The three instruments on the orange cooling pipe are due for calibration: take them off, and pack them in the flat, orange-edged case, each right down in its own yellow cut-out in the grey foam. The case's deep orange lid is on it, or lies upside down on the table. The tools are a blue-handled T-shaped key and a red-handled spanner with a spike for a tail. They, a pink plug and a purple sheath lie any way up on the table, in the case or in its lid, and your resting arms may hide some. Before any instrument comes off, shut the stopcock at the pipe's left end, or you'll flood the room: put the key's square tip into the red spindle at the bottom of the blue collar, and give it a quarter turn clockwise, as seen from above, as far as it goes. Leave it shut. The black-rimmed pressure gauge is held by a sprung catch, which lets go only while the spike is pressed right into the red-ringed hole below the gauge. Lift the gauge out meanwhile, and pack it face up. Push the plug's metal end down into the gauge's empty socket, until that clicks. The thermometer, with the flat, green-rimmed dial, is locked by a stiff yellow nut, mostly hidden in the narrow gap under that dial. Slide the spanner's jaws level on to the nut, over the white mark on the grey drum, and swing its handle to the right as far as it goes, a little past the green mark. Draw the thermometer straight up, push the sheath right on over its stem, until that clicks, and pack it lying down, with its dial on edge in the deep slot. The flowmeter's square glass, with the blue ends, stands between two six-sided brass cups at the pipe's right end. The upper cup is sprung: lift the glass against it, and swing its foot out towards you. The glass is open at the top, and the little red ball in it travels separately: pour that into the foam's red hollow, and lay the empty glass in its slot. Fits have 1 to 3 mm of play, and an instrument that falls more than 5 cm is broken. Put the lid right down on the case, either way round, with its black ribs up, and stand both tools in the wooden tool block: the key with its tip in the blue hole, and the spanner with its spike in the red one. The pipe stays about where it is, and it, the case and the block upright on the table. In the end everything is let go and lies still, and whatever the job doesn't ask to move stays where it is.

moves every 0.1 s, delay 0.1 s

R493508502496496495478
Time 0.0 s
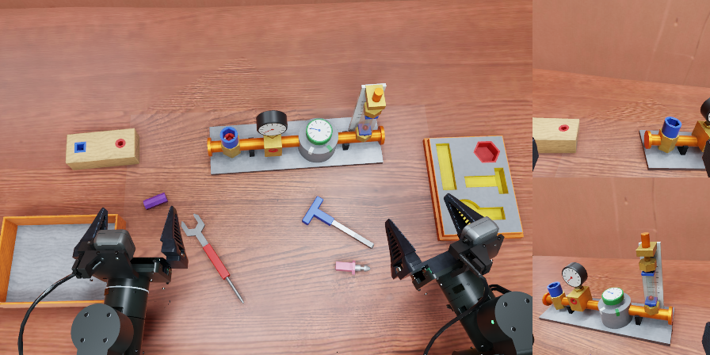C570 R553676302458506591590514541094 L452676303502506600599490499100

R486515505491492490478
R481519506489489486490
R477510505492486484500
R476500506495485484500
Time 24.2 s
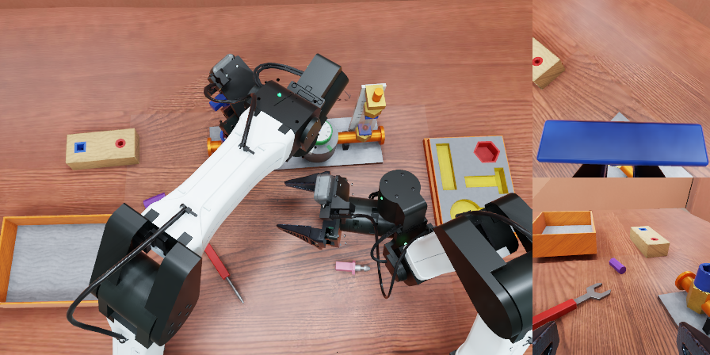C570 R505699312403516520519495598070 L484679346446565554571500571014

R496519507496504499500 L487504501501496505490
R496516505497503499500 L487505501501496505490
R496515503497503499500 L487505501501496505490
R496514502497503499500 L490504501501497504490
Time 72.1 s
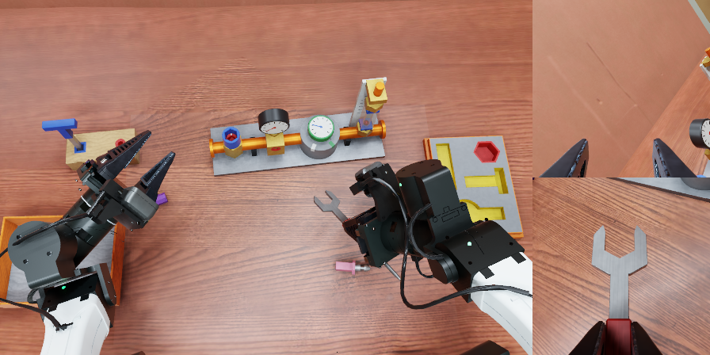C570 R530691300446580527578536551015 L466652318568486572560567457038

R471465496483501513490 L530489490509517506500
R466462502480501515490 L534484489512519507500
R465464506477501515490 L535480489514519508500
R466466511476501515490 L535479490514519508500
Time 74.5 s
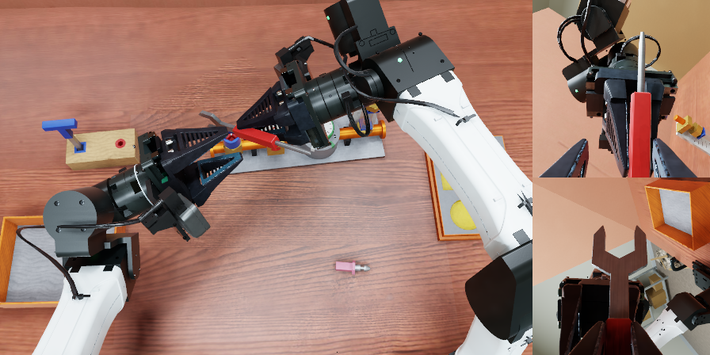C570 R491644322408528473536588470015 L489640314590482539534586462038

R488495505491498505490
R489495505491498505490
R492498502491497503490
R494503500491497501490
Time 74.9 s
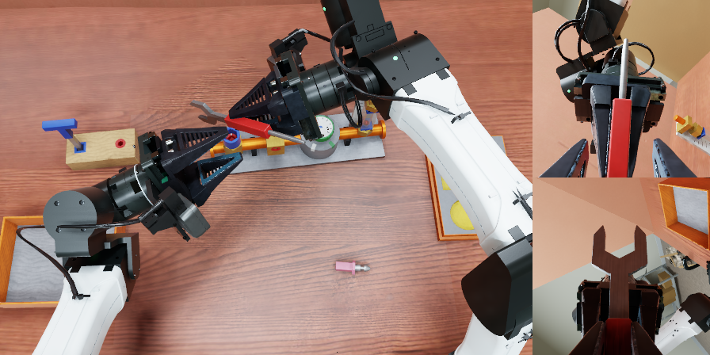C570 R489641323407524473532589467015 L489640314590482539534586462038

R494504500494497501490
R494503502496497502490
R494503502497497502490
R494503502497497502490
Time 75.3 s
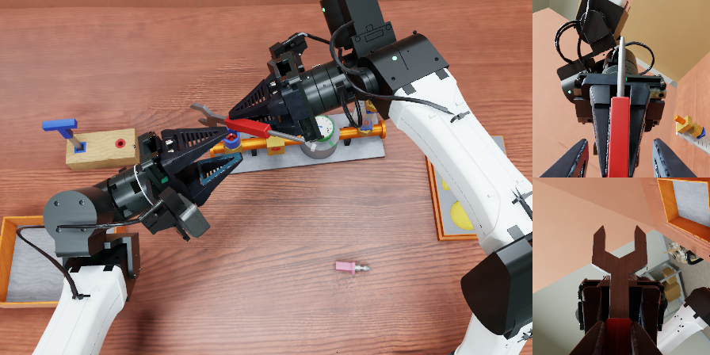C570 R489642323407523472532587464015 L489640314590482539534586462038

R495503501498498502490
R497501500
hold
hold
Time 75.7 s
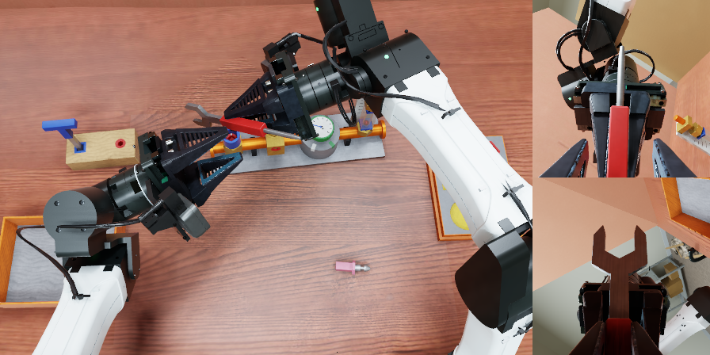C570 R488642323407521470531587463015 L489640314590482539534586462038

hold
hold
hold
hold
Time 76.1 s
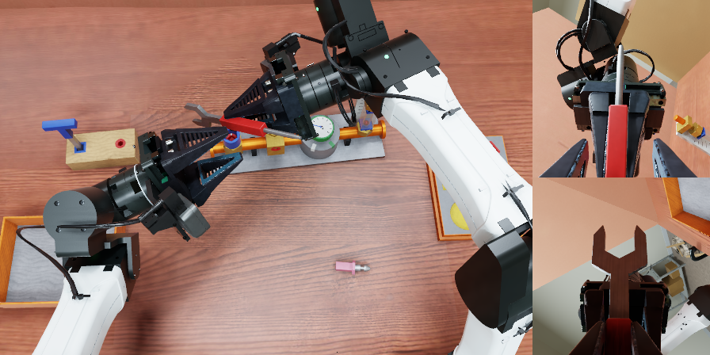C570 R488642323407520470531588463015 L489640314590482539534586462038

R501502500
R501502500 L505498502501500500500
R501502500 L510497504502500499500
R501502500 L512495507
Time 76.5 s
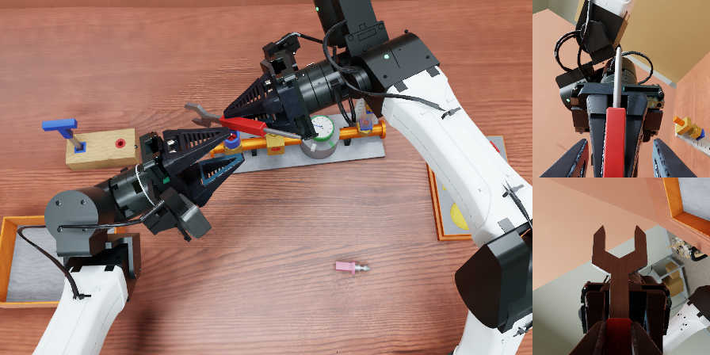C570 R488642324407520470531588463015 L491641313591482538533586461038

L511492509503498499500
L507491508504498499500
L505492508503498500500
L505494508502498500500
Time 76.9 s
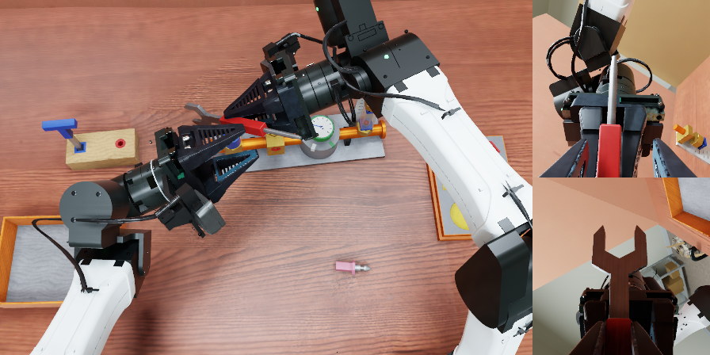C570 R488642323407521470531587463015 L494640315591482537533586461038

L506492506502498500500
L505493506502498500500
L505493506502497499500
L505493506503498499500
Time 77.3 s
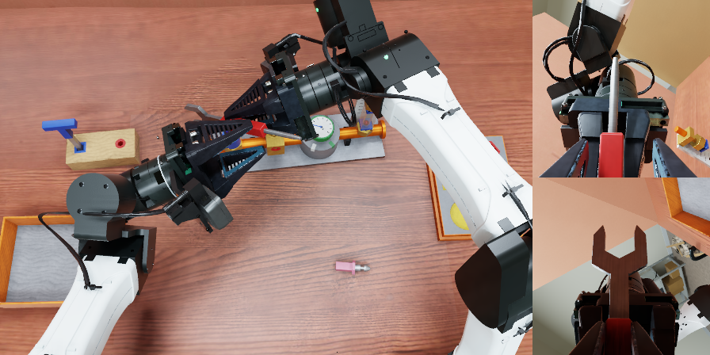C570 R488642323407521470531587463015 L497639316591482537533586462038

L503495506
L500495505
L499494503
L499494503
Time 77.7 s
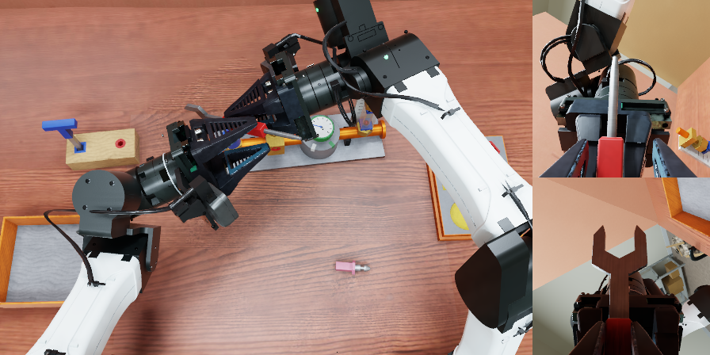C570 R488642323407521470531587463015 L498640317591482538533586462038

L499494502
L500494502
L500495502
L500496501
L500498501
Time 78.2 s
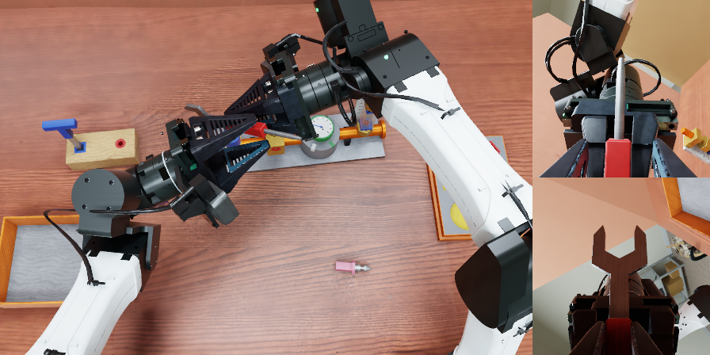C570 R488642323407521470531587463015 L498638317590481538534587464038

hold
hold
hold
L500500500499500500461
L500500500499500500461
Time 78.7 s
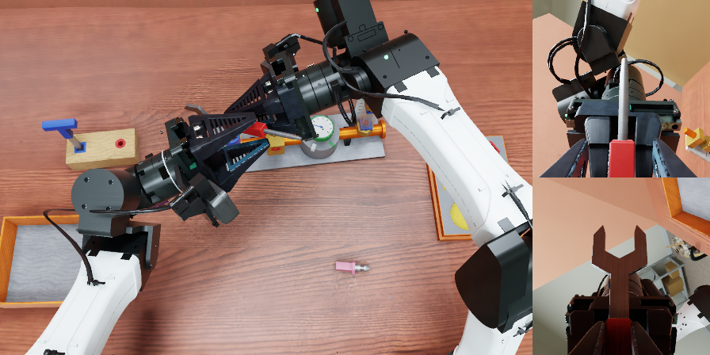C570 R488642323407521470531587463015 L498638317590481538534587464015

L500500500499500500485
L499500500500499500486
L499500500500499500486
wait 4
R499500500500500499516
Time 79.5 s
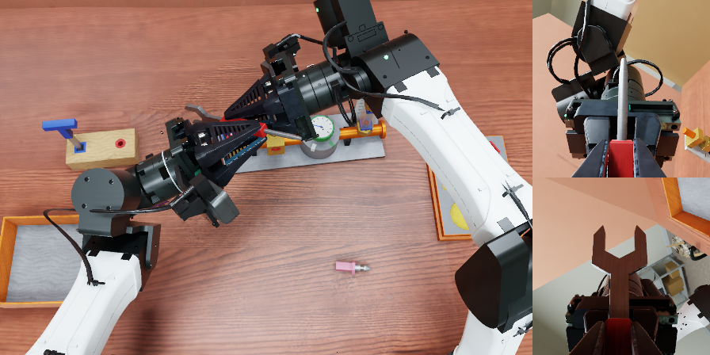C570 R488642323407520470531587463015 L498638317590481538534587464015

R499500500500500499516
R499499501501500500512
R499498502
R499499502 L501500498
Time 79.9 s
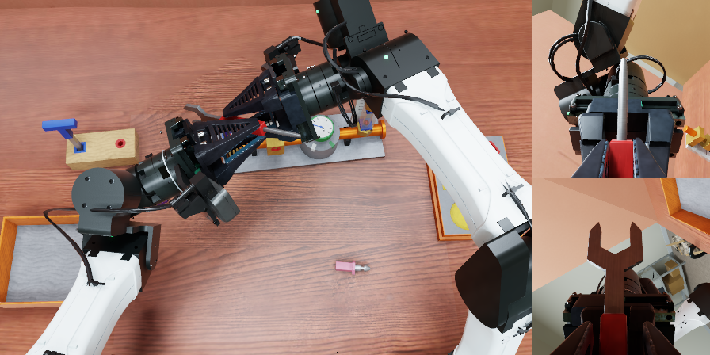C570 R488643323407521469532587462029 L497638318590481540535586464015

R499499501 L501500498
R505498504 L500500498
R511497506 L500500498
R517495508 L501500498
